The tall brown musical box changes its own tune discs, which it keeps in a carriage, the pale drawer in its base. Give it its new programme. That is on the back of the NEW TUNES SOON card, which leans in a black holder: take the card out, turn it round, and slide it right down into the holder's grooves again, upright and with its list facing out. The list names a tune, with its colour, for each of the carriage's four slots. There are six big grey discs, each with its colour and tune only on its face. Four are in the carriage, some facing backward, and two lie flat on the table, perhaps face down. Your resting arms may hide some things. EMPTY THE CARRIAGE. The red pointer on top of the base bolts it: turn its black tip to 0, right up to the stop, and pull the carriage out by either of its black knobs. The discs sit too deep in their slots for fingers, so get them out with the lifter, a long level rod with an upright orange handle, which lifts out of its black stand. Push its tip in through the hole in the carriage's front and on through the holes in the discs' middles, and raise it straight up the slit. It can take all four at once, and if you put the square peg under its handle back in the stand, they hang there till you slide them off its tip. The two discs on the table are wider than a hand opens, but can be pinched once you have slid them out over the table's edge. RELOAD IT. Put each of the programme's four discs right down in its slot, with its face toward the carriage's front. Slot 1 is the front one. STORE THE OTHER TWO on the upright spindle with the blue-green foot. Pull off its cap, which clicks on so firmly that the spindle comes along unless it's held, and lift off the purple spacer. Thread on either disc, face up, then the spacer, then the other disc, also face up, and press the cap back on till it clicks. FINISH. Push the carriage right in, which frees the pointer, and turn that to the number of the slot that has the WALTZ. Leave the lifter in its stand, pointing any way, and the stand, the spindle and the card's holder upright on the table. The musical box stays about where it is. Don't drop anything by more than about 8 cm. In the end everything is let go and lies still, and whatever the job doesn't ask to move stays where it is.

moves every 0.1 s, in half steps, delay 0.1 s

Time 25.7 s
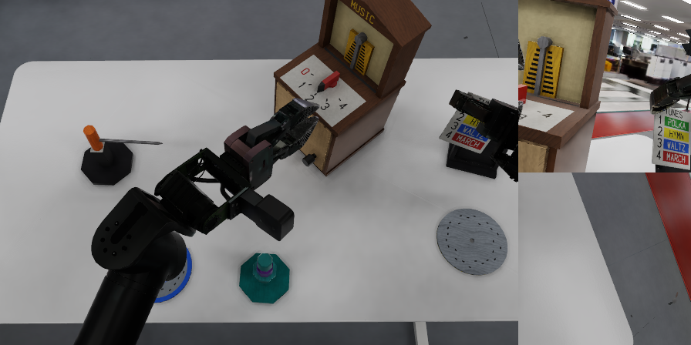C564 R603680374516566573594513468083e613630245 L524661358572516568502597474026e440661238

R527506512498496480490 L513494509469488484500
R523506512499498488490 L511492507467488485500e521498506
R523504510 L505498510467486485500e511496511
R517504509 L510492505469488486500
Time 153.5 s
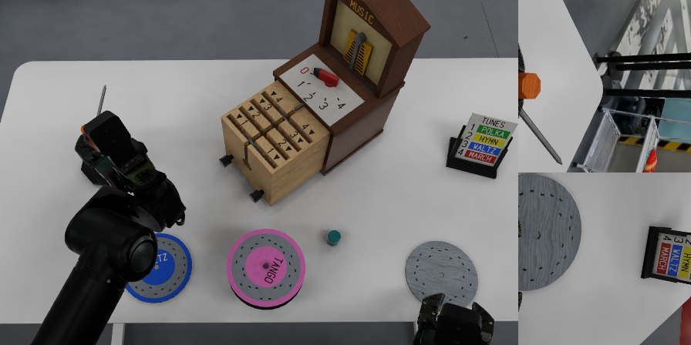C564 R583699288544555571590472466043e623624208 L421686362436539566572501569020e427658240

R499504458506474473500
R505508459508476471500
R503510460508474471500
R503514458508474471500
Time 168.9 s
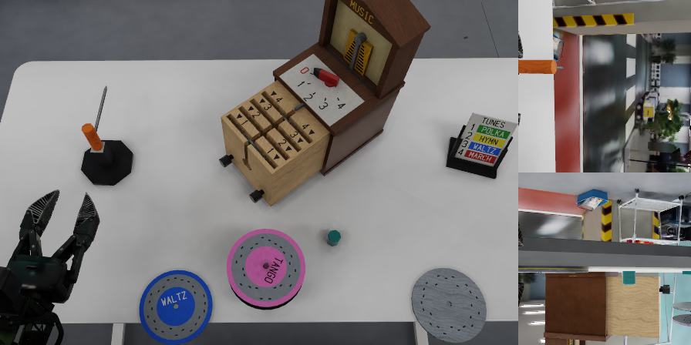C564 R590715268450501587499400501027e613632189 L426672327509514599600501490045e394636184

R484494523
R483494519
R485492517
R483492517
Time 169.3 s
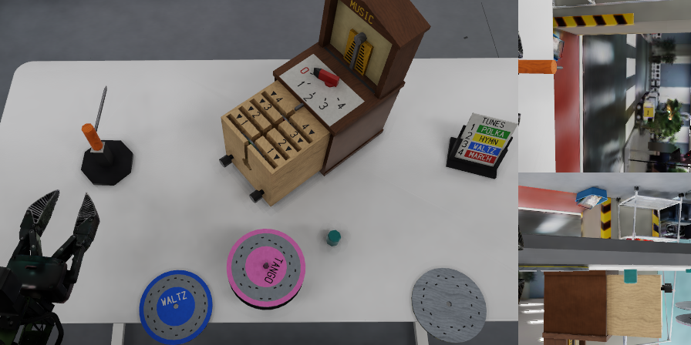C564 R589714272450501586500400501023e613633191 L426672327509514599600501490045e394636184

R483494517
R485492517
R485492517
R483494517
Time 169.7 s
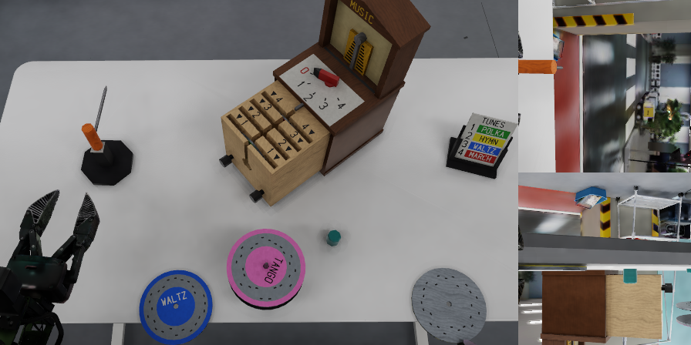C564 R587714274449501586500400501023e613633191 L426672327509514599600501490045e394636184

R487492513e494506494
R489492507
R494492504
R492494503
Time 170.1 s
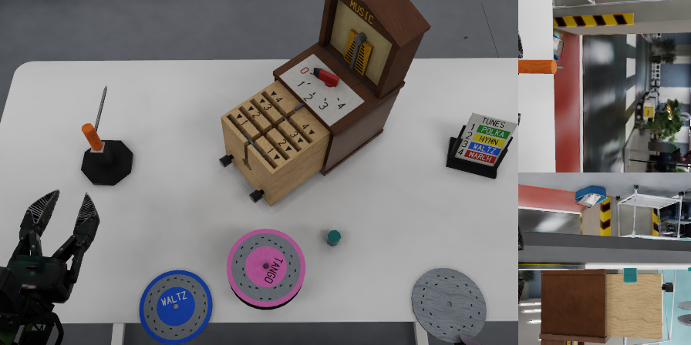C564 R587714276449501586500400501023e612634191 L426672327509514599600501490045e394636184

R492494503
R492494503
R496496502
hold
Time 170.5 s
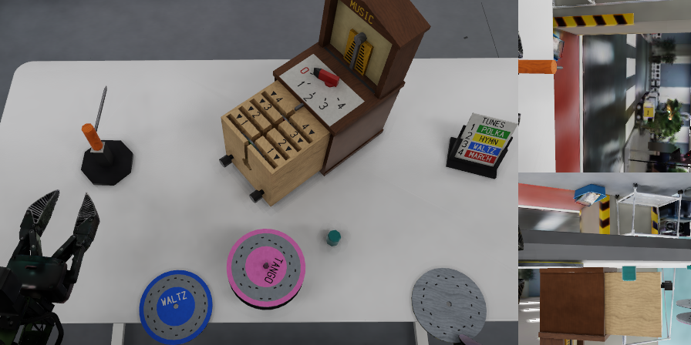C564 R586714276449500586500400500023e612634191 L426672327509514599600501490045e394636184

hold
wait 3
R500500500502500500477
R500500500502500500477
R502502500500502500485
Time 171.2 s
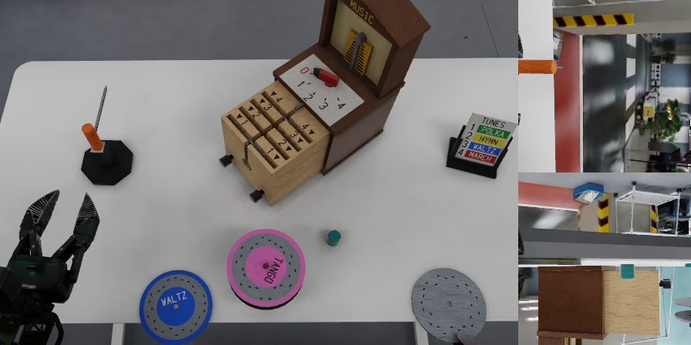C564 R585713276449499586501400500010e612634191 L426672327509514599600501490045e394636184

R504504498
hold
hold
R500476500
R500452500
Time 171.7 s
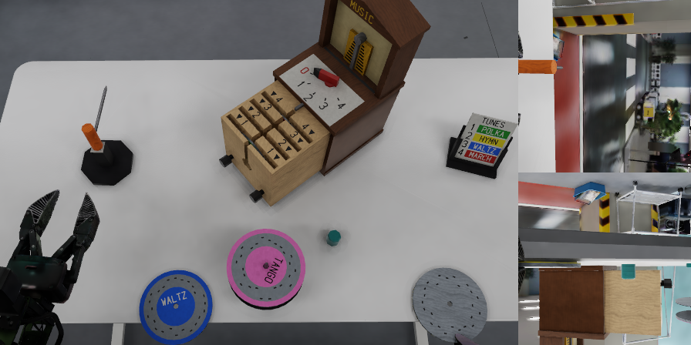C564 R586713276450500586501400500004e613633190 L426672327509514599600501490045e394636184

R485432517496500504497
R474428532491500507497
R460416547489502511497
R452410556487502513497
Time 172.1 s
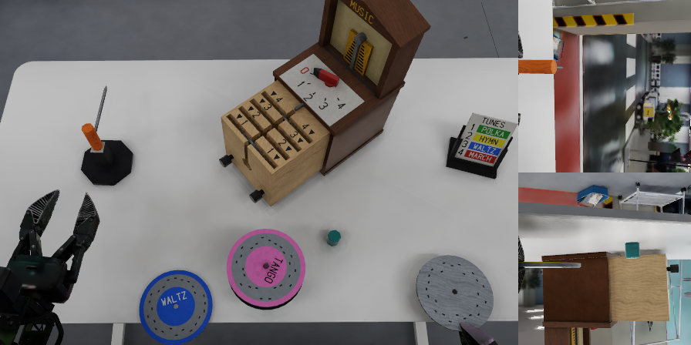C564 R584701281452503588503400505004e618622187 L426672327509514599600501490045e394636184

R446406558485502513497
R447406560485502513497
R446410554487502513497
R450418552487502513497
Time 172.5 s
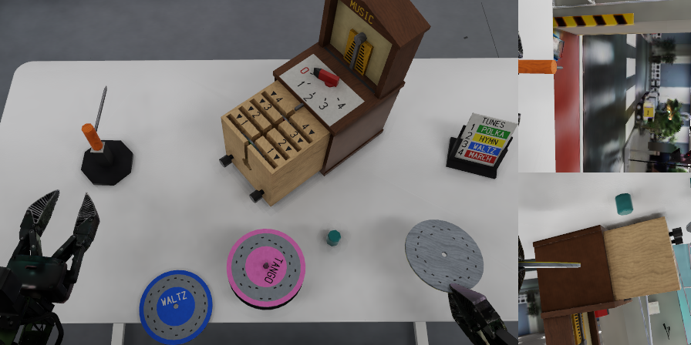C564 R575685293455510589512402517004e623611186 L426672327509514599600501490045e394636184

R453430546487502513497
R457436542487502513497
R459444539487504513497
R457444540487504513497
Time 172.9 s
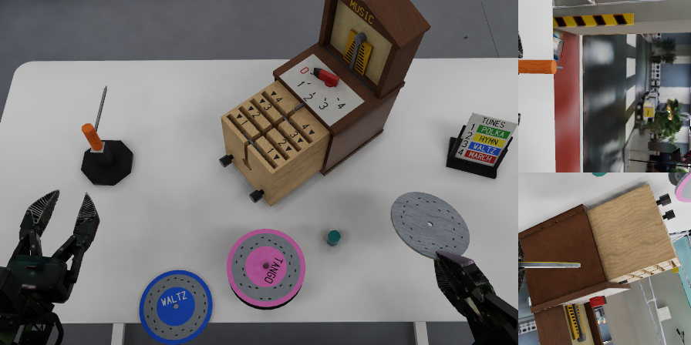C564 R568673303456516588521406528004e624607186 L426672327509514599600501490045e394636184

R455444540487504513497
R453440544487504513497
R451444542487502515497
R447442542489502515497
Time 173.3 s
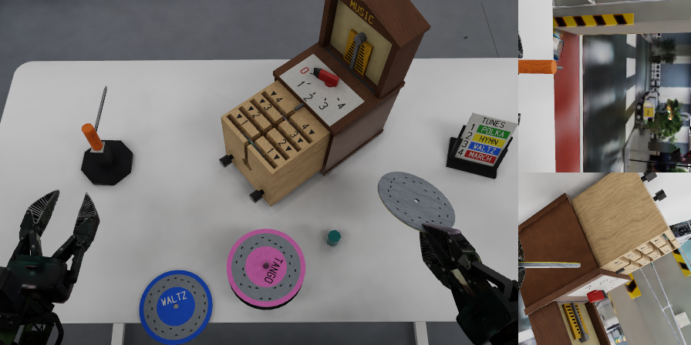C564 R561665310459523588531413538004e624608187 L426672327509514599600501490045e394636184

R447446542489502513497
R439448541489500513497
R441450541487500513497
R439448539487500513497
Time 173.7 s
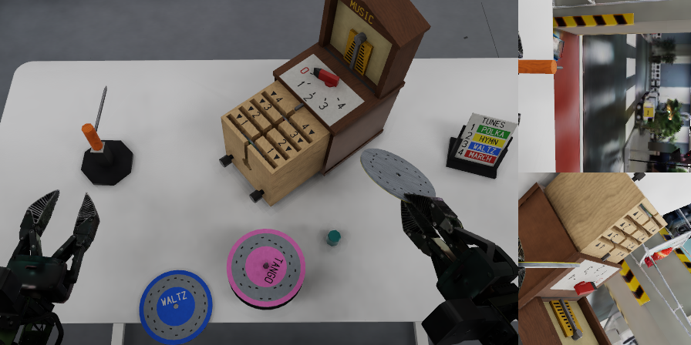C564 R553658319460529587540421545004e626611196 L426672327509514599600501490045e394636184

R439446539489502511497
R439446541489500511497e503520590
R439442541491500511497e491536587
R443440545491502513497
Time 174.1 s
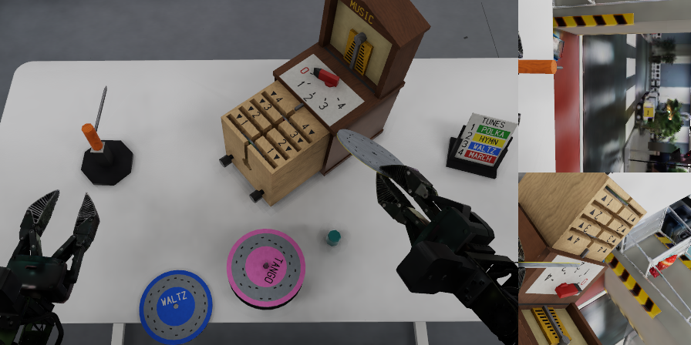C564 R544652327461537584548430553004e627615213 L426672327509514599600501490045e394636184

R437440543491500515497
R435442543491502515497
R435450543489502515497
R433454543489502515497
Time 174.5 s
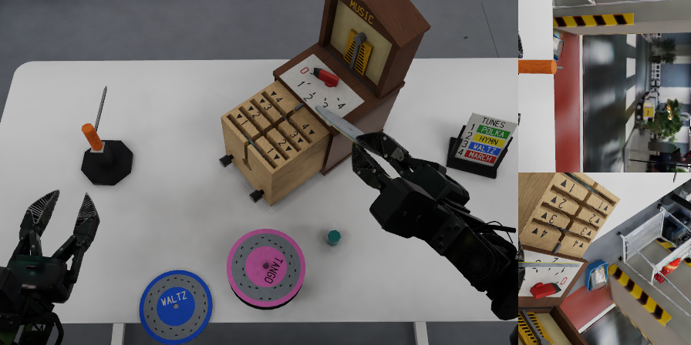C564 R534644335460542581555441559004e619628230 L426672327509514599600501490045e394636184

R441468545487504515497
R439476541487504515497
R447486534485504513497
R450494528485504513497
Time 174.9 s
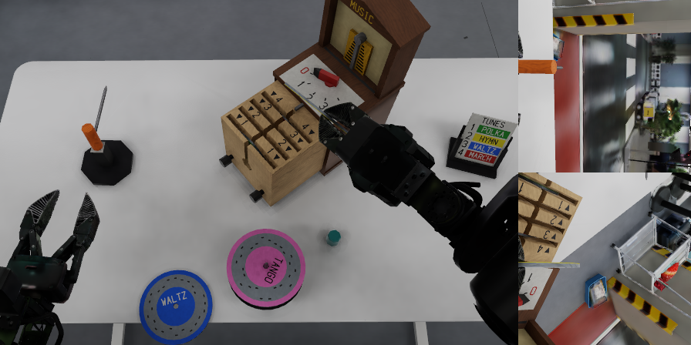C564 R523640342458547578562452562004e604637248 L426672327509514599600501490045e394636184

R458500523485506513497
R463506517485506513497e449510536
R469504514483504513497e458504529
R483502517483506513497
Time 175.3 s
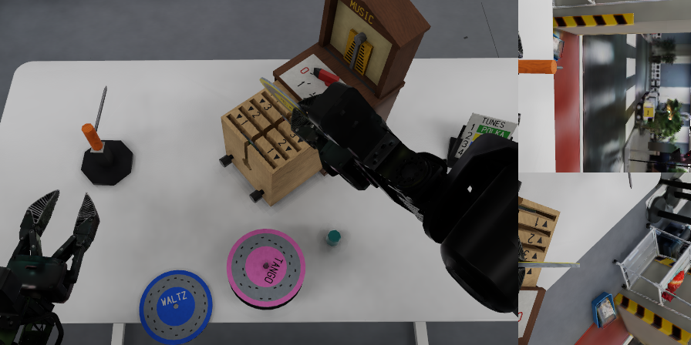C564 R514641345456552573567465565004e592640257 L426672327509514599600501490045e394636184

R483500515485506513497
R487504513485508513497
R491502513485508513497
R491504511483506513497
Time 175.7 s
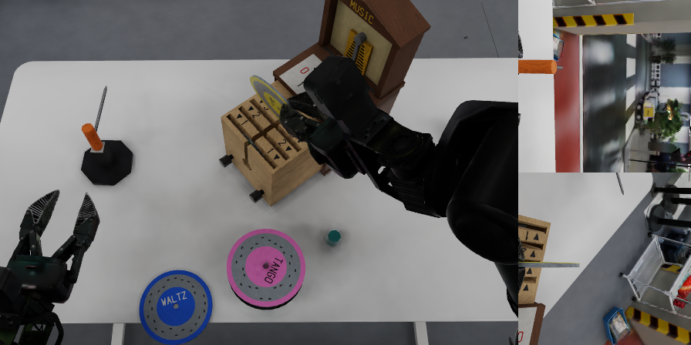C564 R510642347454556569572479566004e587639262 L426672327509514599600501490045e394636184

R497500510489504507497e505482516
R497502510491504507497e501486514
R495504510487506509497
R494504506489504507497
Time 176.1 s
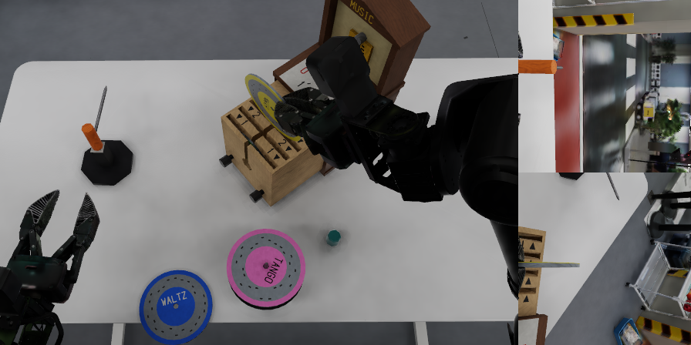C564 R508643348452559565575489565004e586637265 L426672327509514599600501490045e394636184

R493500509491504509497e499490510
R493504509487506511497e503488510
R499508508489504507497
R500504506
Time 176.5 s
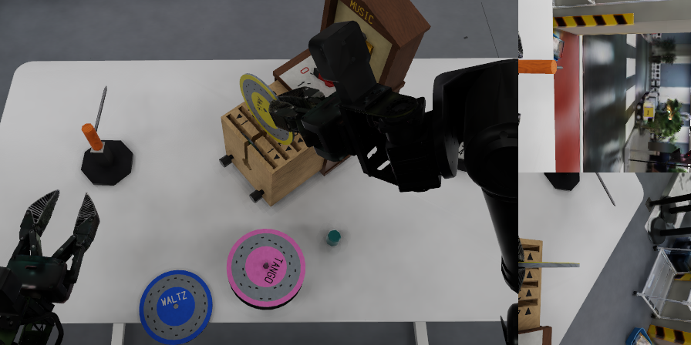C564 R507643349450561562577499563004e584636267 L426672327509514599600501490045e394636184

hold
hold
hold
hold
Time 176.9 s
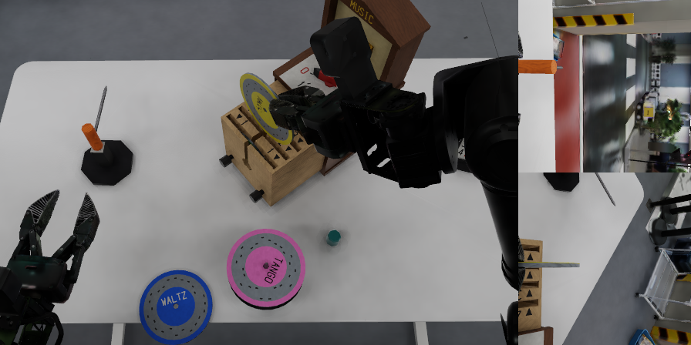C564 R507643349450561561577500563004e584636267 L426672327509514599600501490045e394636184

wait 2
R496504504500500498497
R493506507
R492510505502500498497
R494512502e532482499
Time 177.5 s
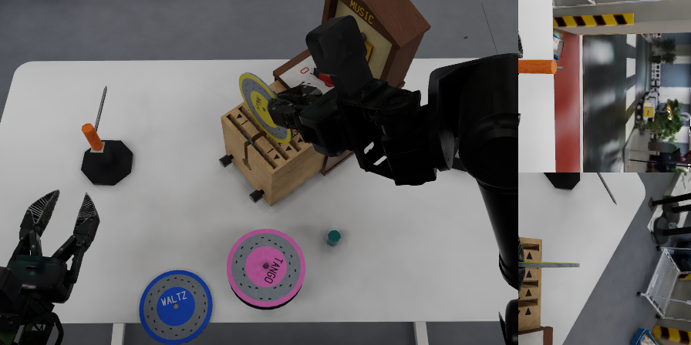C564 R506644350451561562578499563004e584635267 L426672327509514599600501490045e394636184

R498516498e544476497
R508518501
R504518500
R500514498
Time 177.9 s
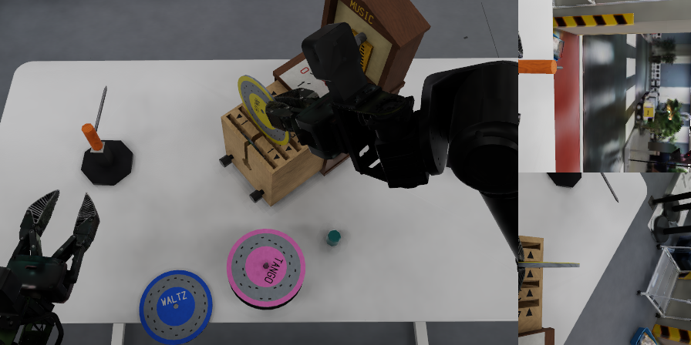C564 R505647351451561562578499563004e590633267 L426672327509514599600501490045e394636184

R502520496e530484494
R502524496e533482491
R504532496
R500534496
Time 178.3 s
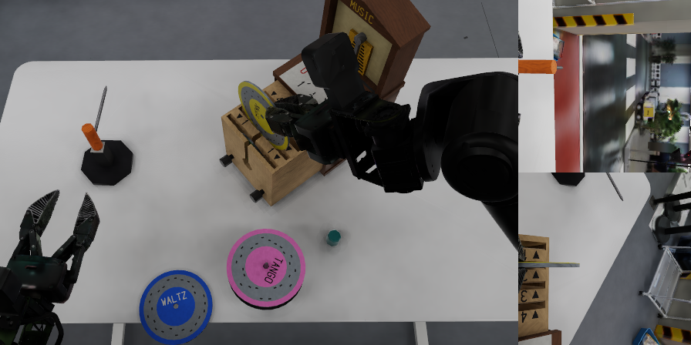C564 R505651351451561562578500563003e593632265 L426672327509514599600501490045e394636184

R500542494
R499548492
R499544492
R499538492
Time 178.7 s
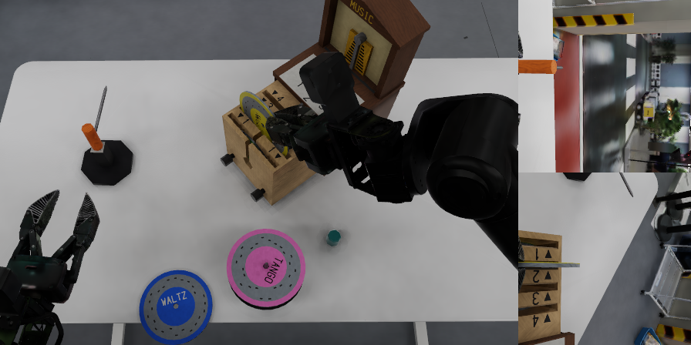C564 R505659352451561562578499563004e595634262 L426672327509514599600501490045e394636184

R499544490
R499546488
R500500500500500500497
R500500500
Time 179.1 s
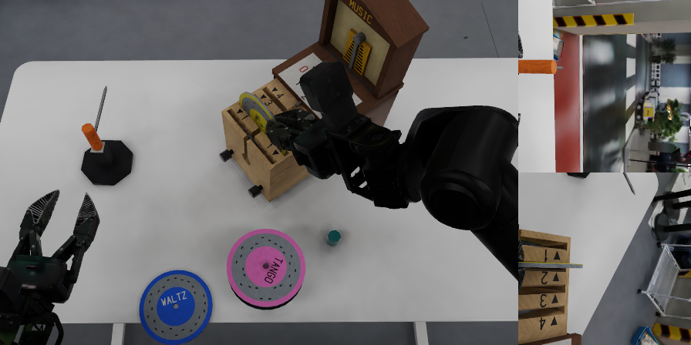C564 R506662352451560563578498562004e596635260 L426672327509514599600501490045e394636184

R498494502
R498498502
hold
hold
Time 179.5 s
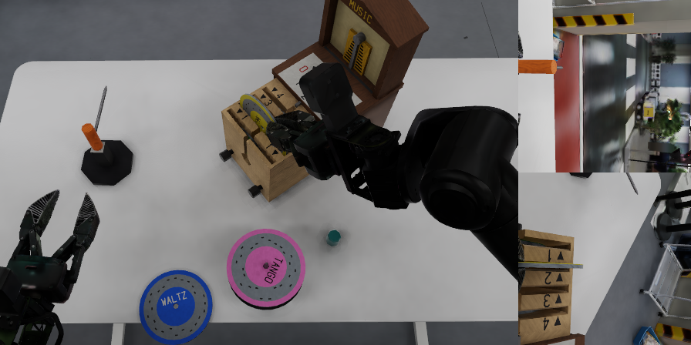C564 R506662352451560563578498563004e596635260 L426672327509514599600501490045e394636184

R498502502498502500497
R498508502496504502497
R498516502
R500522500
R500524500
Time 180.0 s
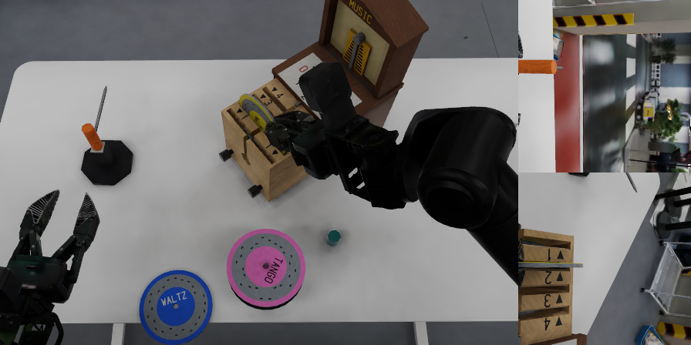C564 R505663353451560563579500561004e595635260 L426672327509514599600501490045e394636184

R502530498
R504534496
R506536494
R504532494
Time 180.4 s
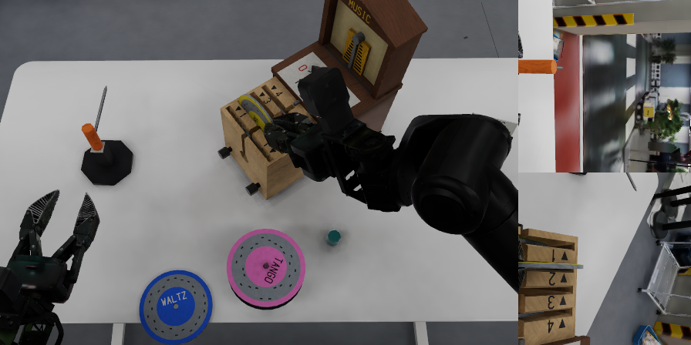C564 R505666353451559564579500561004e595636259 L426672327509514599600501490045e394636184

R504530494
R504524494
R504524494
R504528494
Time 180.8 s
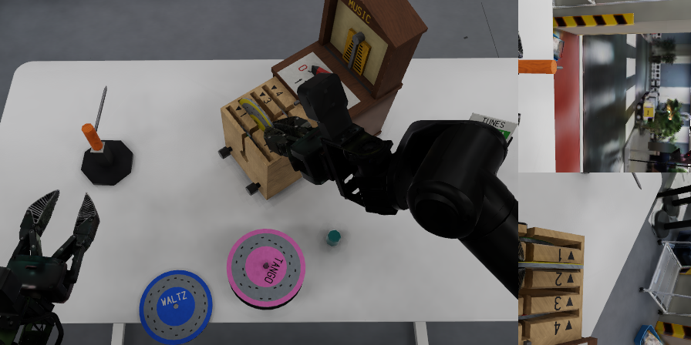C564 R505668353451559564579500561004e595637259 L426672327509514599600501490045e394636184

R504526494
R504520494
R504514494
R504514494
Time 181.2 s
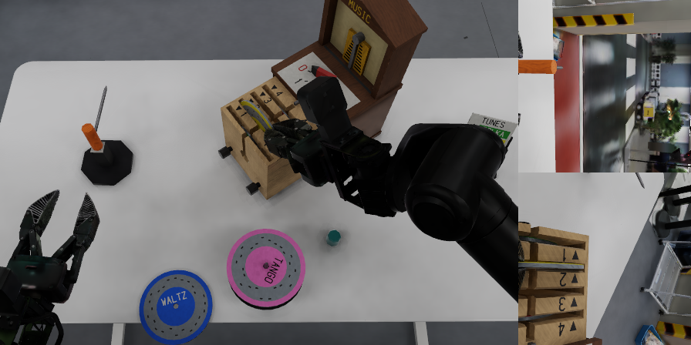C564 R505670353451559564579500561004e595637258 L426672327509514599600501490045e394636184

R504514494
R504512494
R502510494
R502508496
R502506496
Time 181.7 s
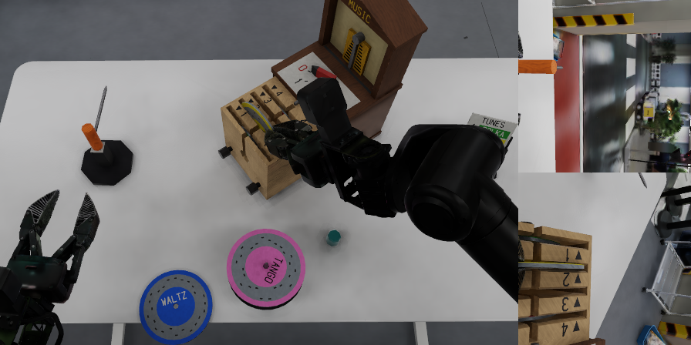C564 R505671353451560563579500561004e595637258 L426672327509514599600501490045e394636184

R500504498
hold
hold
R500502498500500498519
R500502498500500498519
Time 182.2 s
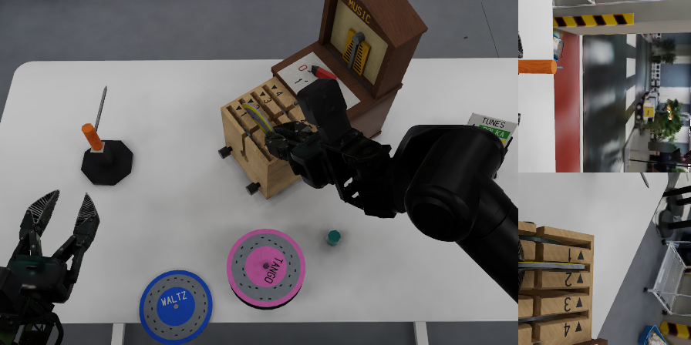C564 R505672353451561563579500561005e595637258 L426672327509514599600501490045e394636184

R498496502500500500516
R498488506502502502507
R498488506
R498490504
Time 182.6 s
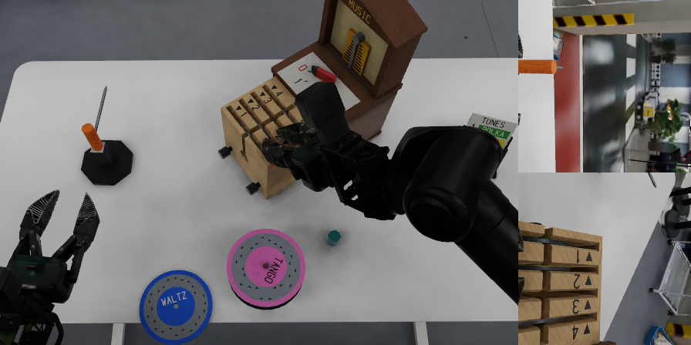C564 R506673352452562562579500561021e595637258 L426672327509514599600501490045e394636184

R498492502
R498494502
R507468487
R516440475
R511436457499500508500
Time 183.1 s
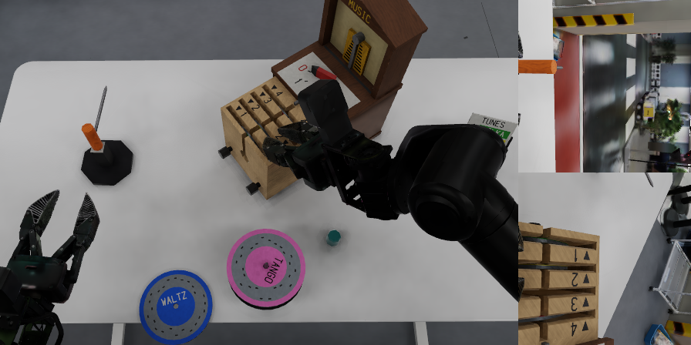C564 R507670351452562562580501560021e596637257 L426672327509514599600501490045e394636184

R502452446497504516500
R493476432494506523500
R486484427492508527500
R484490425490508527500
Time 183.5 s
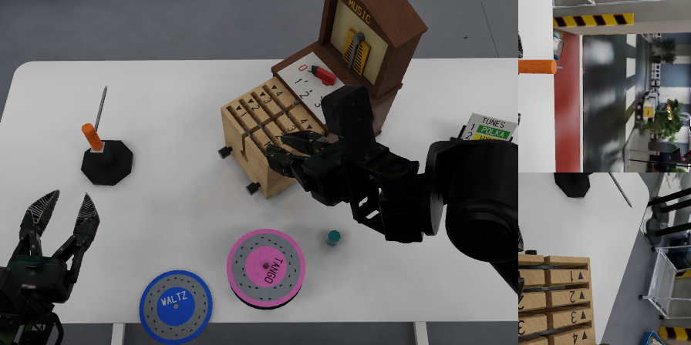C564 R506661340447557563581513557021e600639250 L426672327509514599600501490045e394636184

R484490425490506527500
R484492425490506527500
R484496425488508527500e501532416
R480504421488508527500e495532408
